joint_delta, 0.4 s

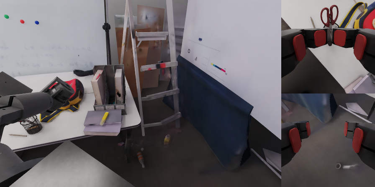R joints 108 -98 87 44 -35 -16 -148, 713 -413 -215, 76 -1 -65, -1 -100 0, 106. L joints -145 -58 31 -118 41 126 8, 230 908 189, 21 49 -85, 97 4 26, 2. Torso joints 504. Base. Head 31 35. Camera 123 27 731, 70 42 -57, 51 -86 0

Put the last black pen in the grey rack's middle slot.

L456513540490549532532498 B500500500 E499500
